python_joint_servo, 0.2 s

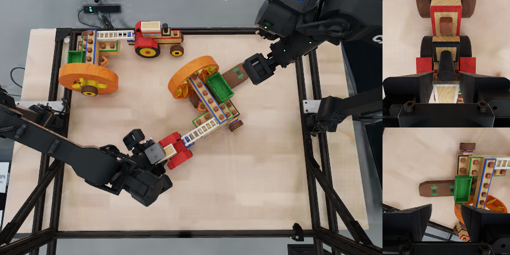R joints -21 81 89 -86 1 36, 100 -220 253, 8 17 -98, -53 84 10, 44. L joints -28 105 78 -46 -27 -55, -124 70 118, 27 -44 -86, 85 52 0, 31. Camera -172 -22 805, 20 0 -98, -1 -100 0
right.servo_j([-0.372, 1.411, 1.545, -1.508, 0.014, 0.635])
right.gripper.move(0.044)
left.servo_j([-0.488, 1.837, 1.364, -0.799, -0.463, -0.965])
left.gripper.move(0.031)

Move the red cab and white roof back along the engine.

right.gripper.move(0.046)
left.servo_j([-0.518, 1.816, 1.340, -0.816, -0.454, -1.004])
left.gripper.move(0.000)
